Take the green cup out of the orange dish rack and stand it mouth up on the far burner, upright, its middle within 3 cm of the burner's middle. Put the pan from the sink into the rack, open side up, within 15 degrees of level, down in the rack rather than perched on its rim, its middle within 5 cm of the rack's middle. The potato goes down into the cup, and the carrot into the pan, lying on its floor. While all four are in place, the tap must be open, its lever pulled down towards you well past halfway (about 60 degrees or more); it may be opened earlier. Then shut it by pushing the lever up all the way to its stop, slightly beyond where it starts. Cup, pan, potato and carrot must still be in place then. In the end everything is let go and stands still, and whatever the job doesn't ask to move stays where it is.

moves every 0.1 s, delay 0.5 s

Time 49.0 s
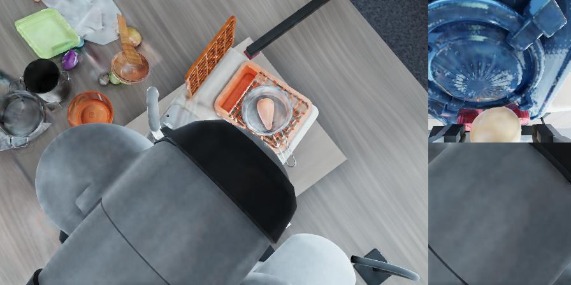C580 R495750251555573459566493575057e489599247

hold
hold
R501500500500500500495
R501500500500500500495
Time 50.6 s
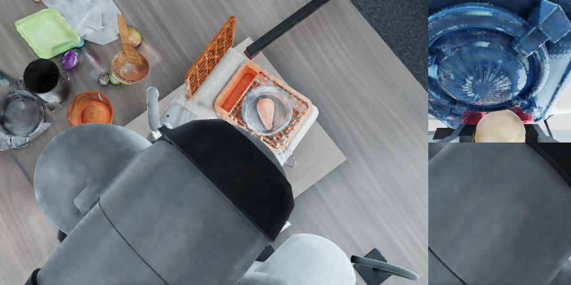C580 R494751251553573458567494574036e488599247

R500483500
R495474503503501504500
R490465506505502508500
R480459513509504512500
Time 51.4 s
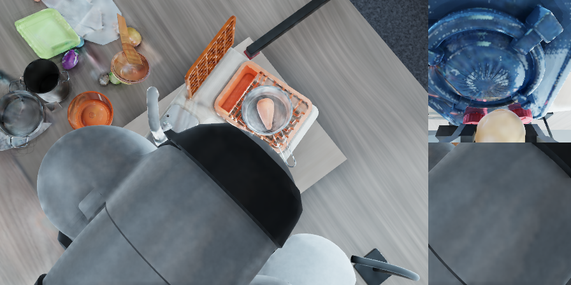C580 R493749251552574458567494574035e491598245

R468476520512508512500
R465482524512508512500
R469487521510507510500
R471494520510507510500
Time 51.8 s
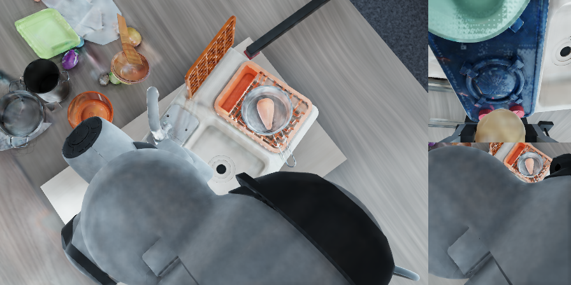C580 R484740258540585465570497572035e504593236

R473499518510507509500
R477501515509506508500
R483507509507506506500
R488512505505505504500
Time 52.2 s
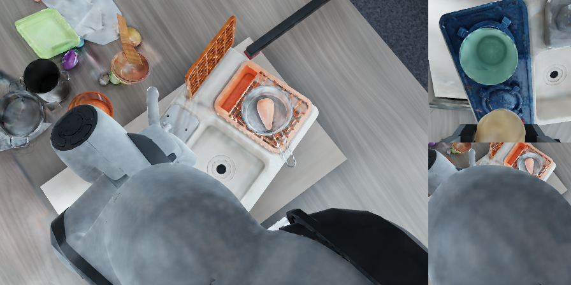C580 R474734265526593474574498568035e512591230

R492514501504505502500
R494514499503504501500
R495512498502504500500
R495511497501503500500
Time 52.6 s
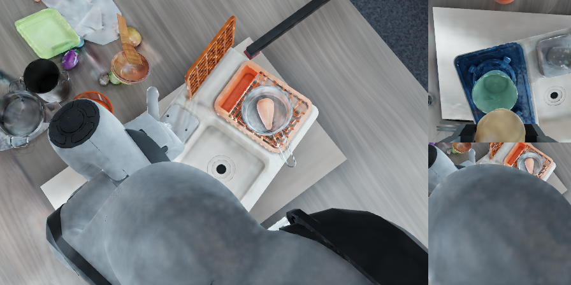C580 R467734271515597482577500564035e511591230

R496510496
R495510496
R495508496
R495505497
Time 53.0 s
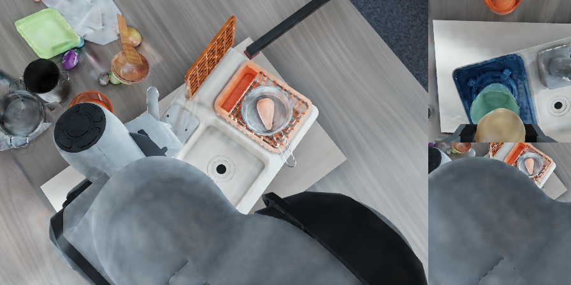C580 R466737273511598486578500562035e507592233

R495502497
R495500498
R495500498
R495499498
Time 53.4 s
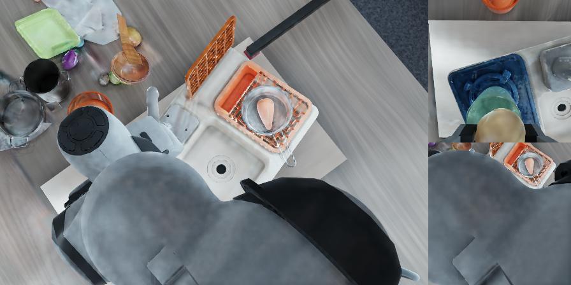C580 R466740273511598486579500561035e504593236

R495499498
R496500499
R497500500
hold
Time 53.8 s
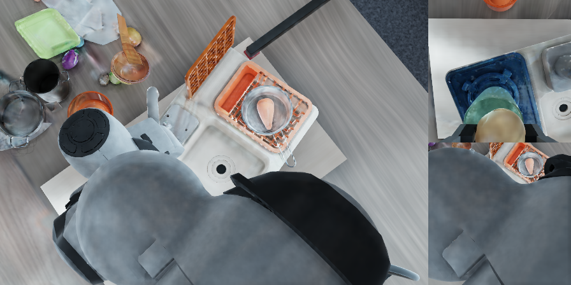C580 R466741273511598486580500561035e502593236

hold
hold
hold
hold
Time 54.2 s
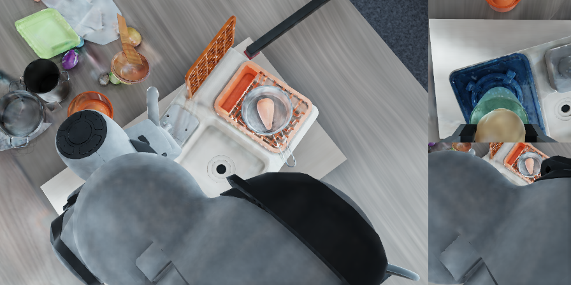C580 R465741272511598486579500561035e502593236

hold
hold
hold
R500499500500500500516
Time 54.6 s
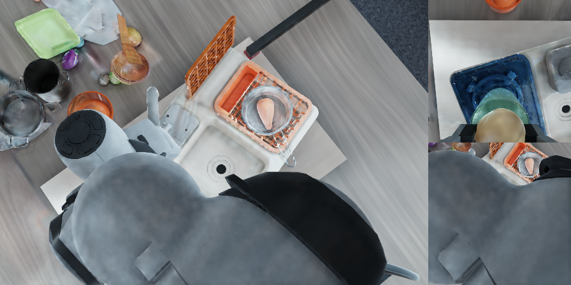C580 R464741272510599486580500560035e502593236

R500499500500500500516
R500499500500500500510
hold
hold
hold
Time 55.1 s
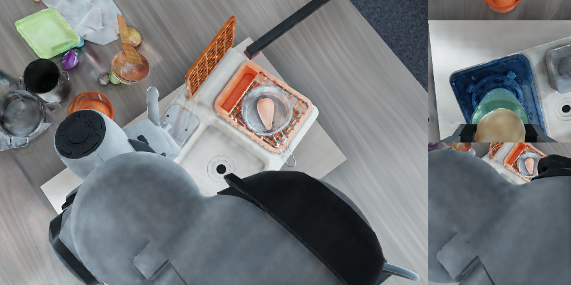C580 R464741272511598486580500560038e502593236

hold
hold
hold
hold
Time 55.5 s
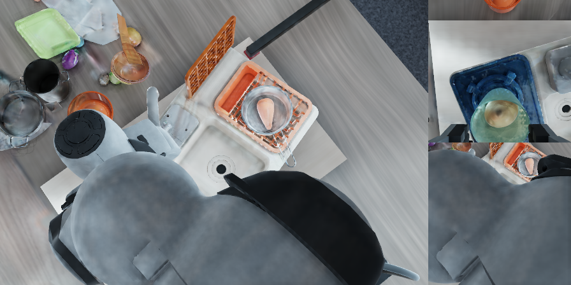C580 R464741272511598486580500560051e502593236

R501492500498501503495
R501484500496501506495
R503482501493502513495
R505482502491502520495
R512486504492501524495
R518490505493500527495
R523494507497498527495
R526496509500498528495
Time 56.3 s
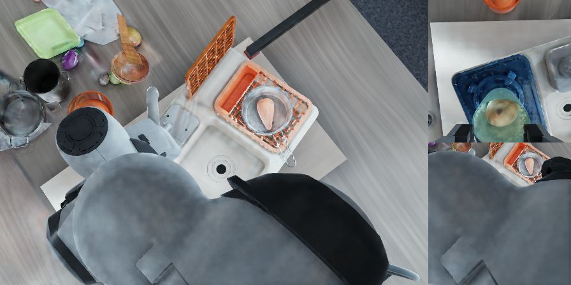C580 R464740272508598484581503558043e503593236

R528497511505497527495
R529498513509496527495
R529499514514496525495
R529499515517496523495
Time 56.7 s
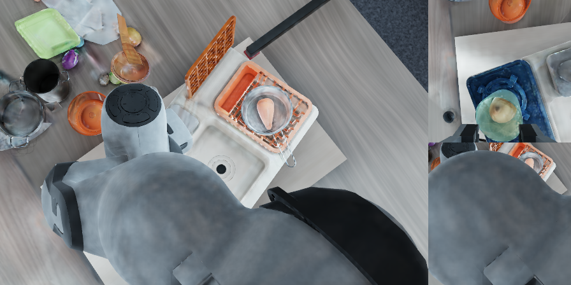C580 R466737275485596477580525554030e508592234

R527499515520496520495
R527499516522496518495
R525499515524497516495
R524500515525497515495
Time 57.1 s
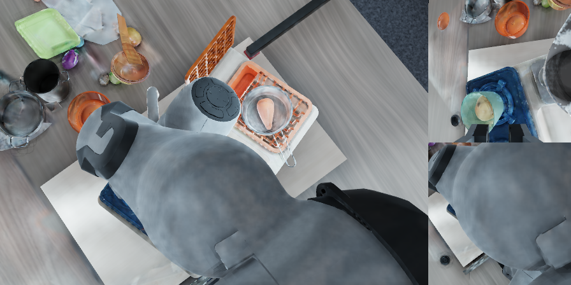C580 R473736280461590481571543556018e513592236

R521500515526497513500
R520502514527498511500
R517503514527498509500
R515504513528499507500
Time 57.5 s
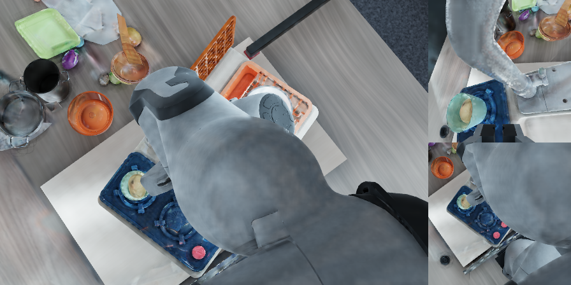C580 R480736285444583497561544566003e516592237

R512506513528499506500
R509507512528499506500
R505510511527499506500
R502512511527499506500
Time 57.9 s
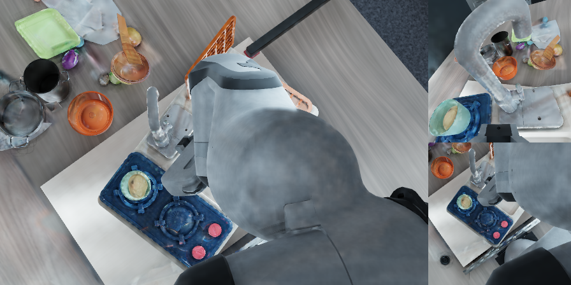C580 R485735291433573516554533577000e518592238

R504513506519499503500
R508513502512500499500
R509510500506500498500
R508506501504501498500
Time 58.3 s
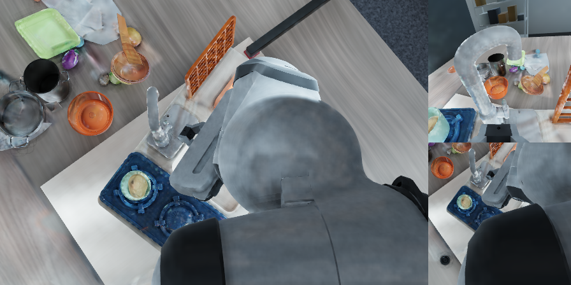C580 R485734296427559534551516584000e515593243

R507504501504501499500
R506503500504501499500
R506503499
R504503498
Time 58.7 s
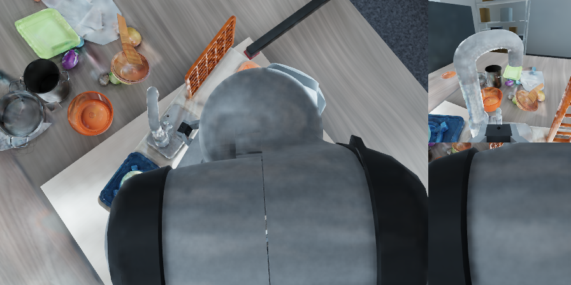C580 R484736298423549542550504587000e508596250

R502502498
R500501498
R499500498
R499499498
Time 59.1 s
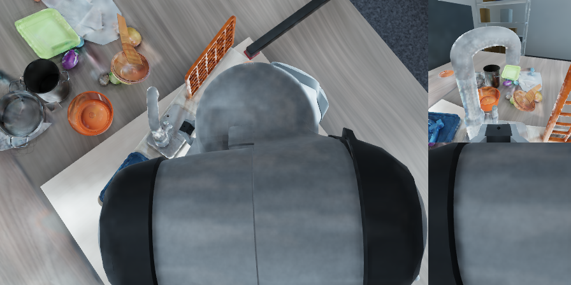C580 R485737299424548543550501587000e506597252

R499499498
R499499499
hold
hold
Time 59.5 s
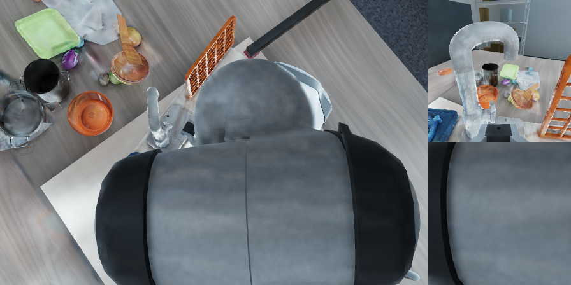C580 R486738299424548544550500586000e506597253

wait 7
R491490504
R482481509
R476481513
R474484515
R478491514
R483499513496500499500
R487505512496500498500
R489508511496500498500
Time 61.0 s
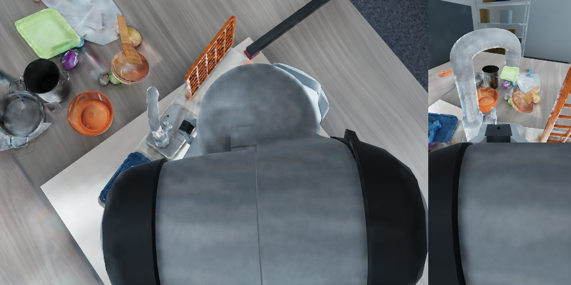C580 R484735299424547545550499586000e507596251

R492512509496500497500
R495516507496500497500
R497516506496500497500
R498517505496500498500
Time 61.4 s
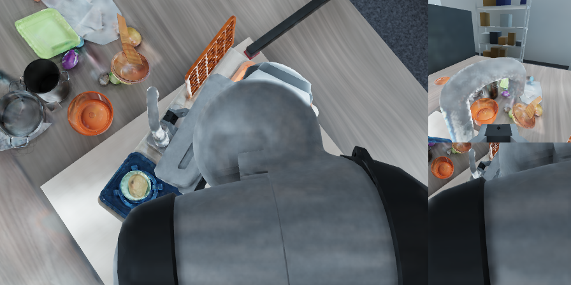C580 R477731303423545545550498586000e509595247

R498517505497500499500
R498514505497499499500
R498512505497499499500
R498509505497499499500
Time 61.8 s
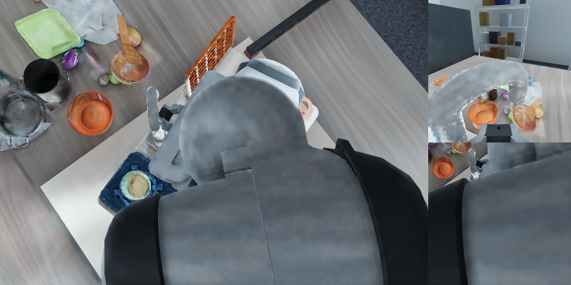C580 R476732304424546546551498586000e507595248

R498508505
R498507504
R498506504
R498506503
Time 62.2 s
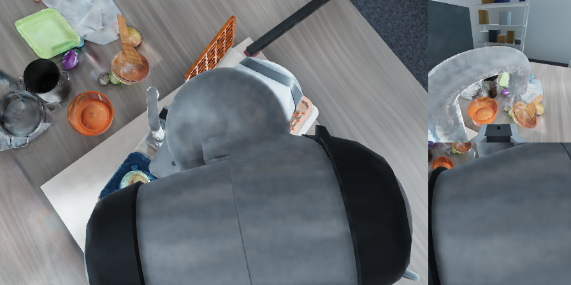C580 R476735304424547546551499586000e504596250

R498505502
R499503501
hold
hold
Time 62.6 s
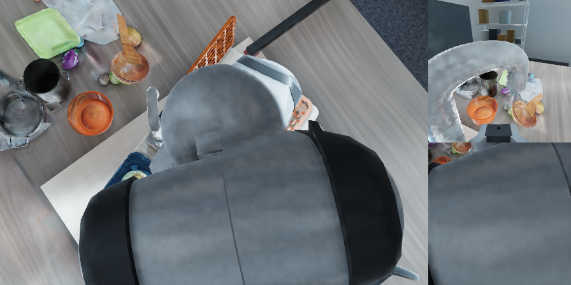C580 R476735304424547545551499586000e503597251

hold
R500498500
R500498500
R501498500
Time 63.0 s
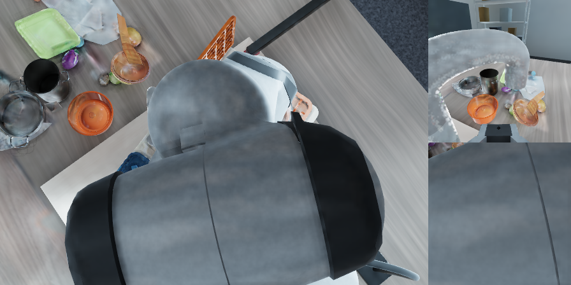C580 R475737305424549544550500586000e500598252

R501498500
R501498500
R501498500
R501498500
R501498500
R500498500
R500498499
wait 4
R504501495
R507501493
R509501492
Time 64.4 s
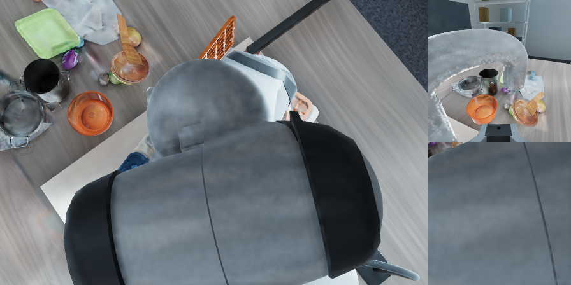C580 R475737306424549544550500586000e500598253

R511501491
R511501491
R511502491
R509502493
R508503494
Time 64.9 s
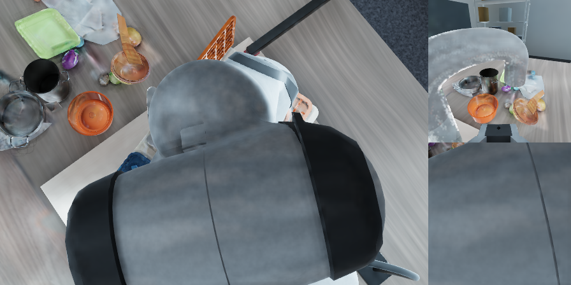C580 R476737305425549544551501586000e500598252

R506504496
R505506497
R505508498
R505511498
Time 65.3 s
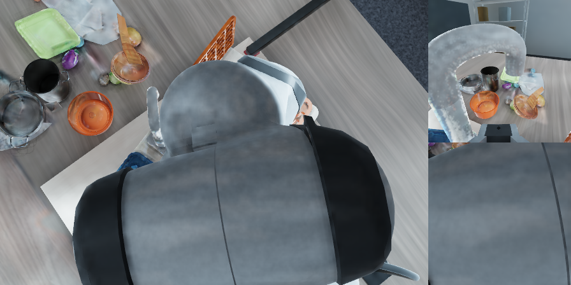C580 R478737302425549544551502586000e502598252

R504513499502499498500
R503514500502499498500
R502513501502499498500
R502511502
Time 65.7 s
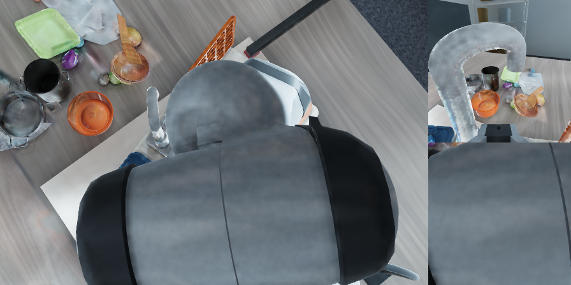C580 R479737301424548544551502586000e502598253

R502510503502499497500
R501509503502500497500
R501508504
R501508504
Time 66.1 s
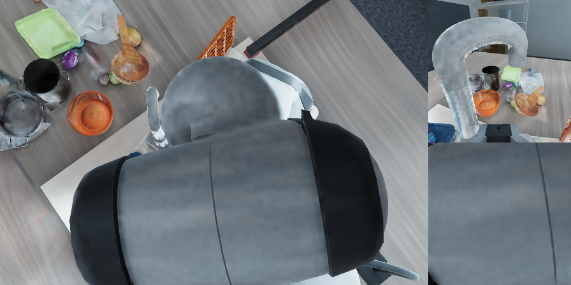C580 R480739301424548544551502586000e501599254

R501507504
R501505503
R500503502
hold
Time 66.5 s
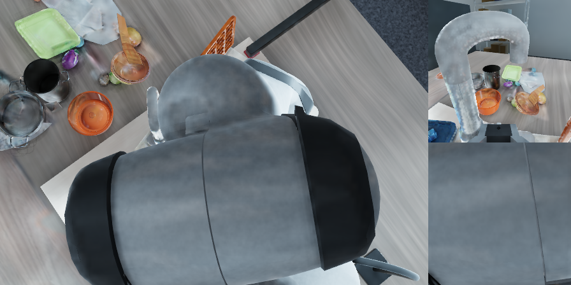C580 R480739300424548544551502586000e500599255

hold
hold
hold
R504496498
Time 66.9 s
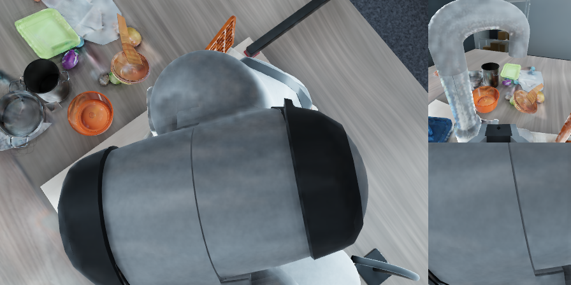C580 R480741301425549544551500586000e498600257

R508493496500500501500
R514494491
R520495486
R520501482
R518507482
R512514485
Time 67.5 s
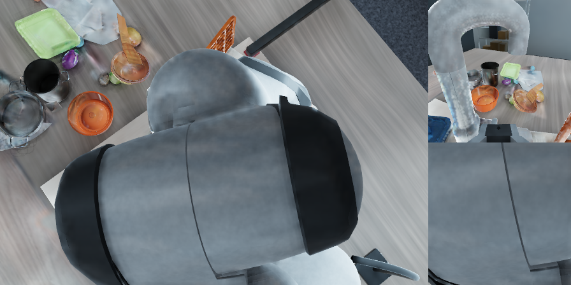C580 R480741301425549544551499586000e498601257

R507519489
R503518491498497500500
R498516496498497500500
R496513501
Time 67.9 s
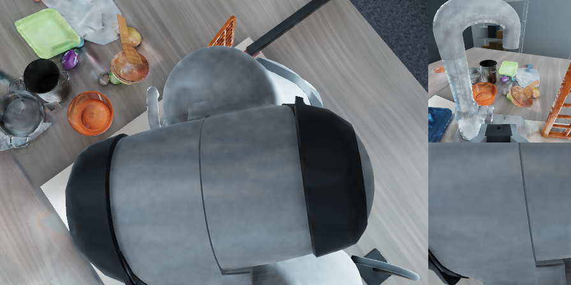C580 R485742300426549546552499586000e499601259

R495509503
R495505504
R494502505
R493500506
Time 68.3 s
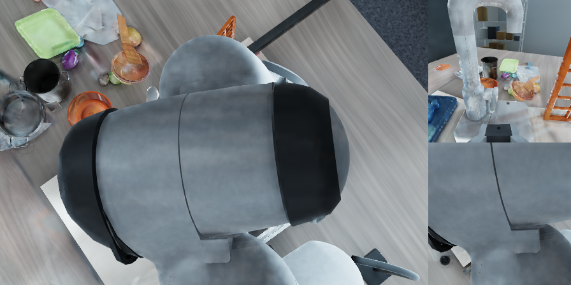C580 R487746297425548545552500586000e496605264

R492499506e504497498
R494499504e505497498
R497499502
hold
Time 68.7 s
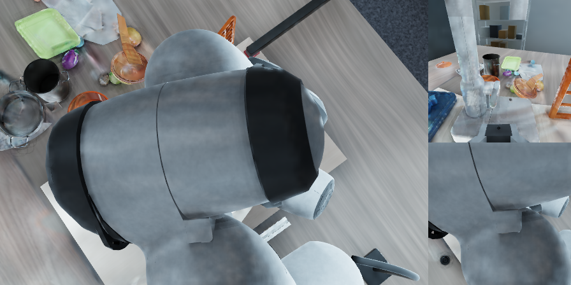C580 R486749297424548544550500586000e493608267

hold
hold
hold
R499497501
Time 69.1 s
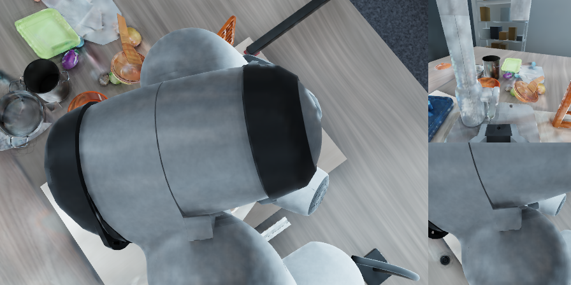C580 R483749299424547544550500587000e492609268

R499497500
R499497500
R499498499
hold
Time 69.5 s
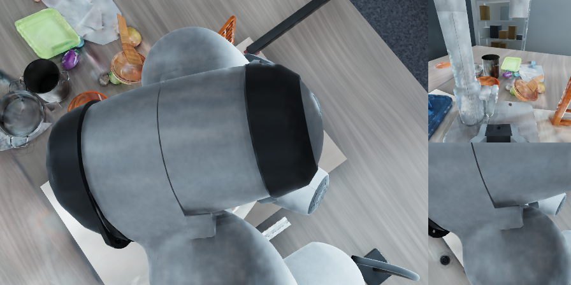C580 R484749299424548544550500587000e493609268

hold
R500500498
R500500498
R500500498
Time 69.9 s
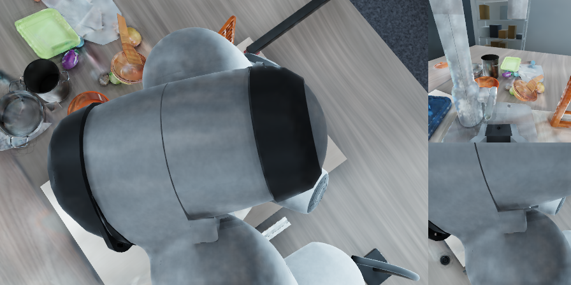C580 R484749299424549544550500586000e493608267

hold
hold
hold
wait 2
R497498501
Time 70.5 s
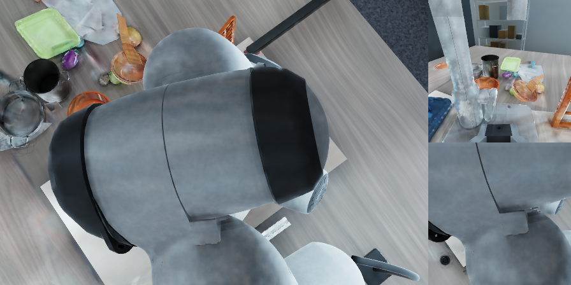C580 R483749299424549544551500586000e493608267

R495496501
R494496502
R495494501
R496492501
R497490500
R497491500
R496490500
R496490500
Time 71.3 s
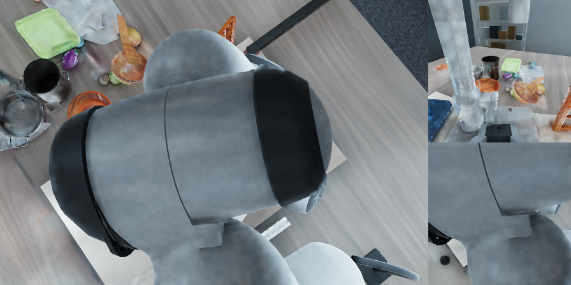C580 R483748299424548544550500586000e494607266

R496490500
R496489500
R496489501
R496490501
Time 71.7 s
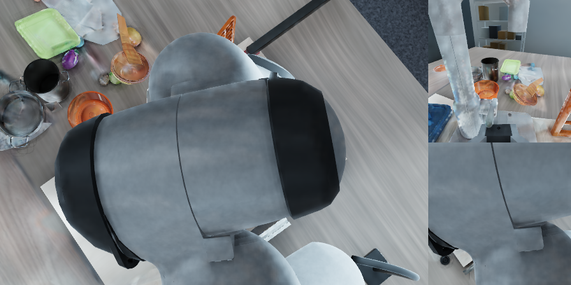C580 R482746300425548545551500586000e496605264

R495490501
R495490501
R495490501
R494491502
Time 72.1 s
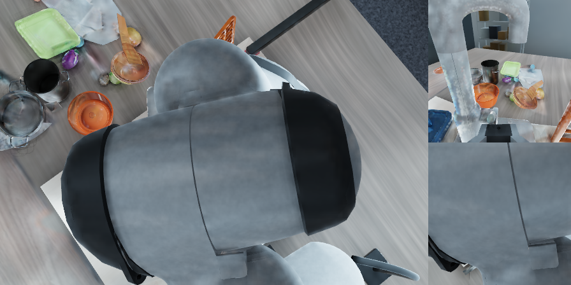C580 R481743300425548544551500586000e498602261

R494492503
R495494502
R495496502
R495498503
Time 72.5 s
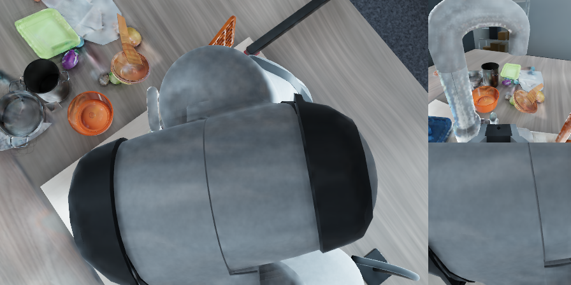C580 R480741301425548544551500586000e500600258

R496499503
R497500503
R497501503
R498501503
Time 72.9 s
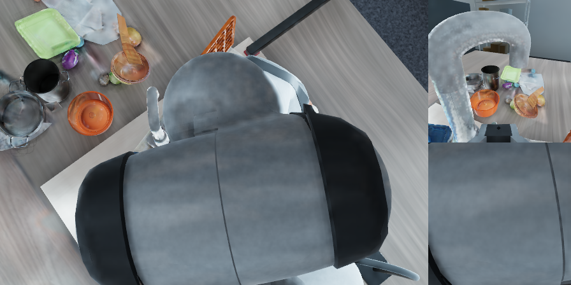C580 R478739302424548544550500586000e502599255

R498501503
R498501503
R498501503
R500500500
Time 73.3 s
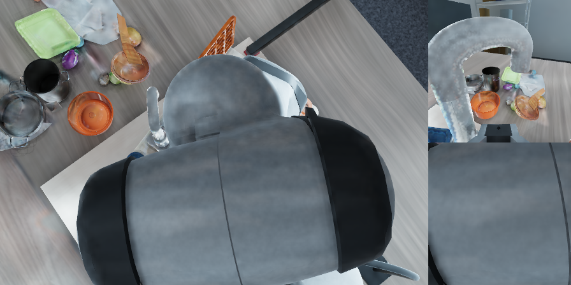C580 R478738302424548544550500587000e502598254

hold
hold
hold
R505500496
R509500494
